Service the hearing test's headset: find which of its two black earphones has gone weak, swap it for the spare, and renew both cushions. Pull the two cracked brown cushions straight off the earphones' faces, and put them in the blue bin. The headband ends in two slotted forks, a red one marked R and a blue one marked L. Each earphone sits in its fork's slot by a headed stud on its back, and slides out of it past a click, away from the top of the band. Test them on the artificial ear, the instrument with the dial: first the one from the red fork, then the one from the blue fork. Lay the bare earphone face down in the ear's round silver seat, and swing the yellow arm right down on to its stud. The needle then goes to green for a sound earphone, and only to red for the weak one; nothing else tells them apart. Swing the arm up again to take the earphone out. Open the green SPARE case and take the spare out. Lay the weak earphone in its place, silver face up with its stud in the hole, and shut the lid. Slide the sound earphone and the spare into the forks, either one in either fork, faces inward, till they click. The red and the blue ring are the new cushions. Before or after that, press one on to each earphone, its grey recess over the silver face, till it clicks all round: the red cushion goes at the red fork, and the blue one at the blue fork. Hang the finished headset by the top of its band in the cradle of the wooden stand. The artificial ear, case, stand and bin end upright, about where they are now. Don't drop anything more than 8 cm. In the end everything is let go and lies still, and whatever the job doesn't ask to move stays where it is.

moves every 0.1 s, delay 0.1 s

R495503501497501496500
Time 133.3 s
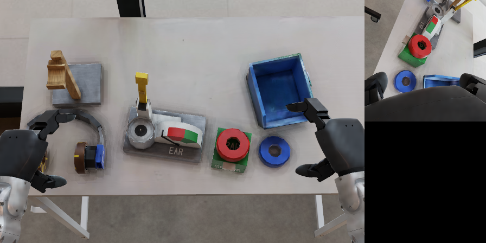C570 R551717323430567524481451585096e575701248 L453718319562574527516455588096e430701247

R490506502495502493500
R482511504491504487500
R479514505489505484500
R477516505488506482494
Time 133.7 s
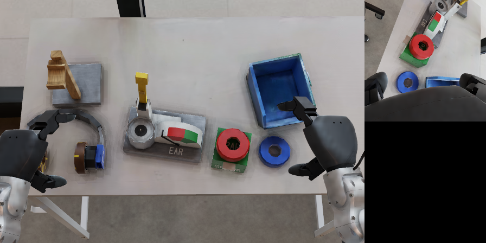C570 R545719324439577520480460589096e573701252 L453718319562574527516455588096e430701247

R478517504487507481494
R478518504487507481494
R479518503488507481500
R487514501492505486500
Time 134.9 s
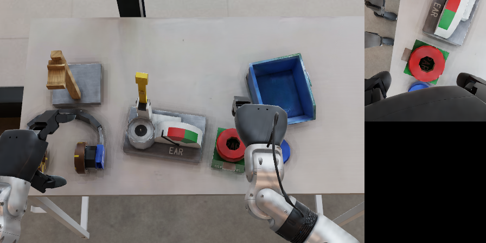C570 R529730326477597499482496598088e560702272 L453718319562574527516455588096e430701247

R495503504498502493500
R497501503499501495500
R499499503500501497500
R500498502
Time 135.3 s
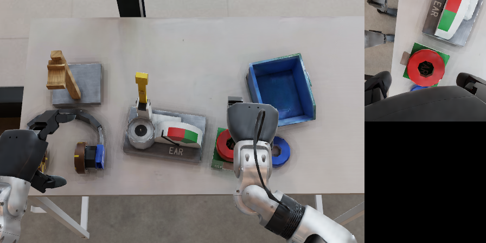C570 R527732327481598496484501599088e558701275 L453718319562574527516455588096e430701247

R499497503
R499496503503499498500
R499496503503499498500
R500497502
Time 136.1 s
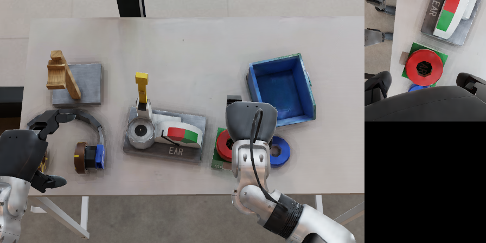C570 R527731327483598498484499599088e557701275 L453718319562574527516455588096e430701247

hold
R499506500
R499511499
R499513499
R499512499
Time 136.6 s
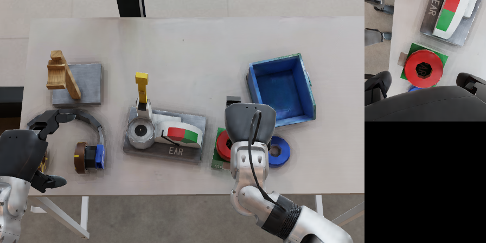C570 R527734327483599499484498599088e556703275 L453718319562574527516455588096e430701247

R498510499
R498510498
R498511498498501502500
R499511498
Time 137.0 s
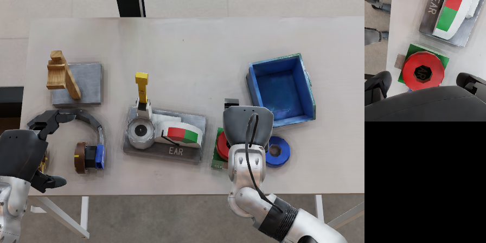C570 R526736328483599499484498599088e555704274 L453718319562574527516455588096e430701247

R499510498
R499507498
R499505498
R499503498498500501462
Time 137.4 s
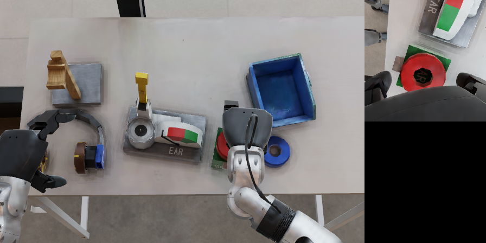C570 R526738328483599499485498599087e555705273 L453718319562574527516455588096e430701247

R499503498498500501462
R499503497498500501472
R498502498498499501487
R498502498499499501489
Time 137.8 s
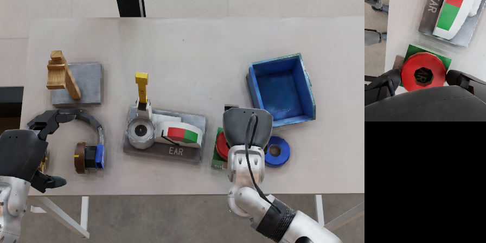C570 R526738328483599499485499599062e555705273 L453718319562574527516455588096e430701247

R498502498499499501489
R498502498499499501489
R498502498
R498502498
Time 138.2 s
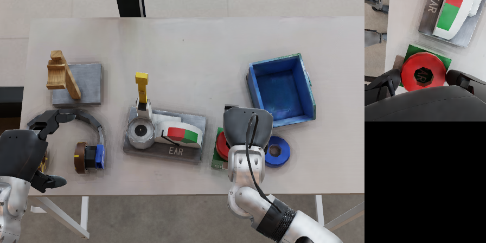C570 R526738328482598499485499599062e555705273 L453718319562574527516455588096e430701247

R498502498
R498502498
R498502498
R499502498
R499502498
R499502498
R499493498 L506497499497502497500
R499483498 L513495499495503494500
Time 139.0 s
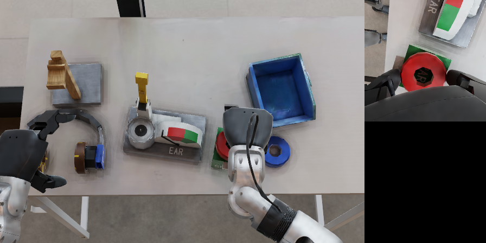C570 R526738327482598498484499599062e555704273 L453719319562574526516456588096e431701247

R498475496504498505490 L523490498491506489500
R499471495509498509490 L530488498489508487500
R498471493513497515490 L533486497487508485500
R497470494516496517490 L534487496486509485500
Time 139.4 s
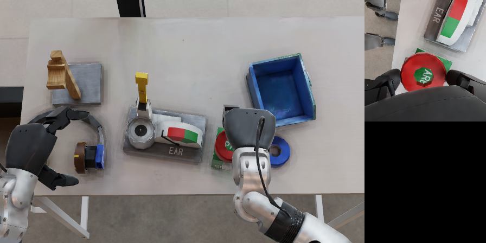C570 R525730325473596503482492598062e559704270 L461715319574566513516464592096e432702250

R496471493516495518490 L534487496486509485500
R495470494516494518490 L533488496486509485500
R495470494516494519490 L533488496486509485495
R495470493516494519490 L534487495487509485495
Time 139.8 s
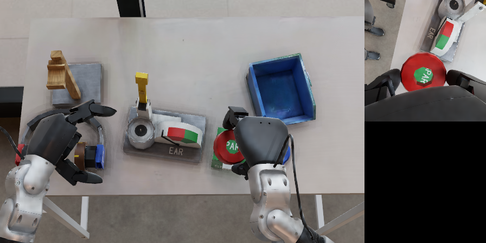C570 R524722321451586516480472594062e563707261 L473710318586551496519476595096e435703256

R496470493516495518490 L534487495487509485500
R496470492516495518490 L534487495486509485500
R496471492516494518490 L533487496486510485500
R495472491516494519490 L533487495486510485500
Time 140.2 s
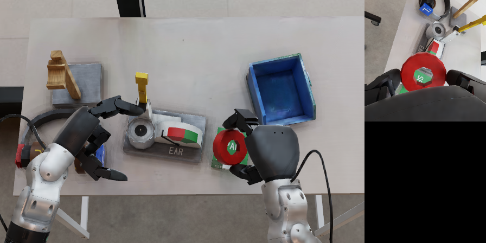C570 R523714319433569526484452586062e565709252 L484705317593531480525486596094e439704261

R494472490516493519490 L533489496486509485495
R494473490515493519490 L533489496486509485495
R494473489515493519490 L533488496486509486495
R496476490514494518490 L531488495487509486500
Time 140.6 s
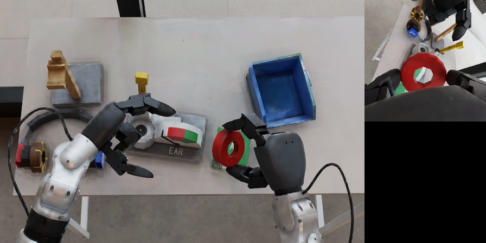C570 R522705316418547532492434575062e564711245 L496701317594508468532495595090e445706266

R497483492509496512490 L522492496491507491500
R497486493507496511490 L519493497493506492500
R497488493507496510490 L519493497493506493500
R497488493507496511490 L520492496493506492500
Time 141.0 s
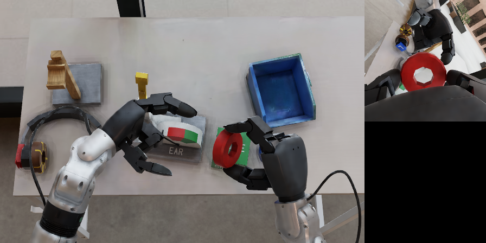C570 R521699314411531533499425567062e563712243 L503698316592493462538501593089e450707269

R498491494505497509490 L516494497495506494500
R498492494504498507490 L514494497496505495500
R498494495503498506490 L513495497497504496500
R498494495503498506490 L513494496497504496500
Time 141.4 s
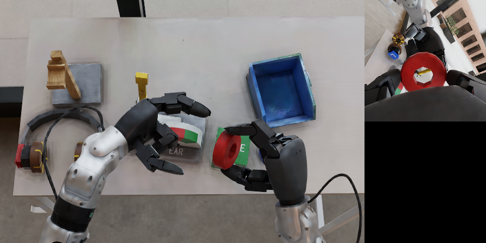C570 R520696312408521532503421561062e562712242 L507697316590484460541504591089e454707271

R498495496503498506490 L512494497497504496500
R499495496502498506490 L512494497497504496500
R499496496502498505490 L511495497498504497500
R499497496501498504490 L508496497499503498500
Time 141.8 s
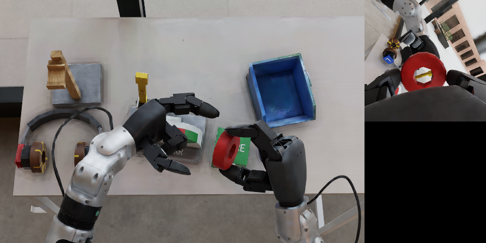C570 R520694311406514531507419558062e562713242 L509696316588478459544506590089e456707271

R499499497 L506497498
R499501498 L505497497
L505497497
R499501498 L505496497501503500500
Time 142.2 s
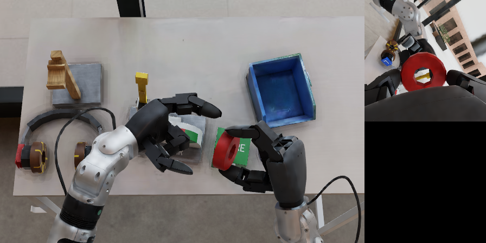C570 R520694311406513531508419557062e561713242 L510696316588477459544507590089e456707272

R499501498 L505497497501503500500
L504498497
L502499498
L502499499
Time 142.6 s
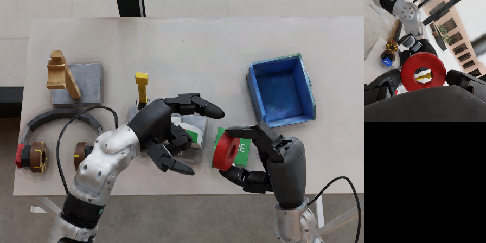C570 R520694311406512531508419558062e561713241 L511695315587477457546506589089e457707272

hold
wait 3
L503499499501499500500
L506499497
L509498495501498502500
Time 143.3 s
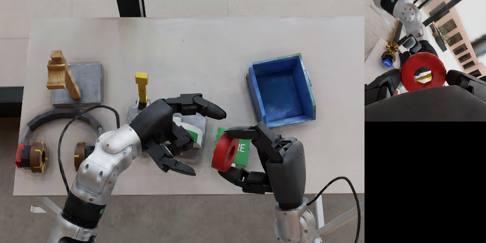C570 R520694311405512530508419558062e561713241 L512695315587477456546505589089e457707272

L510500493500498503500
L509500494500498502500
L508501495500498502500
L505502497
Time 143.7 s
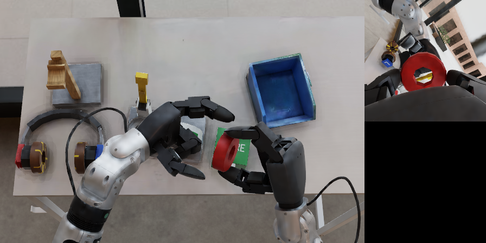C570 R520694311405512530508419558062e561713241 L515694313588479458544505590089e459707272

L505502497
L505501497500498502500
L506501496
L505501496
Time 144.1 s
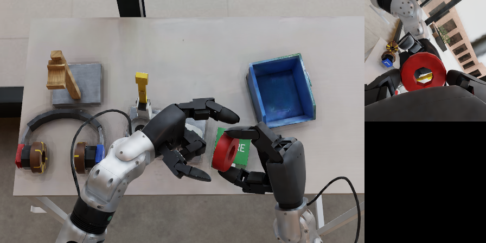C570 R520694311405512530508419558062e561713241 L517693312589480459543506590089e459708272

L503502498
L501503499
L500503500500498501461
L500503500500498501461
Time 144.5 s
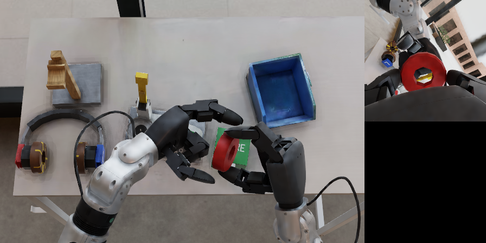C570 R520694311405512530508419558062e561713241 L518694312589481459543506590079e460708271

L500502499500499501471
L500502500500499501486
L500502500500499501490
L500501500500499500490
